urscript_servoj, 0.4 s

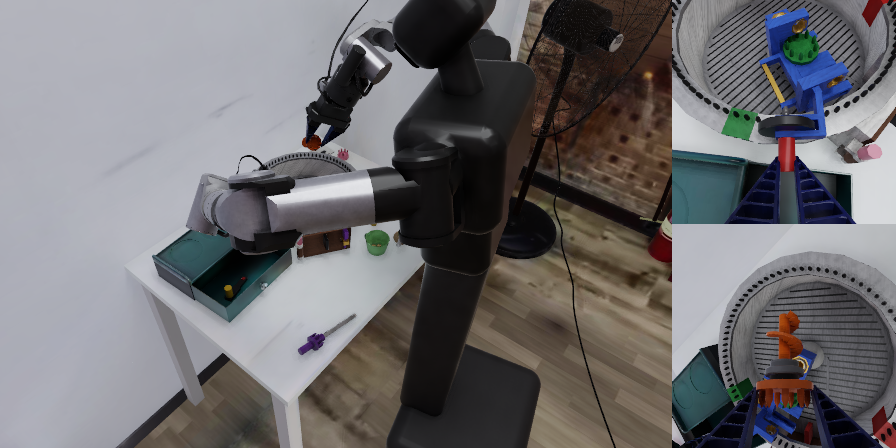R joints -86 -77 77 -126 -66 61 39, 413 -164 233, 47 10 -88, -66 -62 -42, 45. L joints -81 56 -97 -71 -28 -44 4, 429 74 128, -2 -70 -71, -100 4 -1, 14. Camera -151 858 1044, 31 -65 -70, -90 -44 1
servoj([-1.4971, -1.3493, 1.3456, -2.2067, -1.1573, 1.0575, 0.6762]) # right
rq_move(144) # right
servoj([-1.4132, 0.9692, -1.6932, -1.2453, -0.4814, -0.7677, 0.0690]) # left
rq_move(222) # left

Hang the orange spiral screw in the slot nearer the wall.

servoj([-1.4928, -1.3159, 1.2807, -2.0705, -1.4933, 1.0245, 0.6341]) # right
rq_move(255) # right
rq_move(255) # left
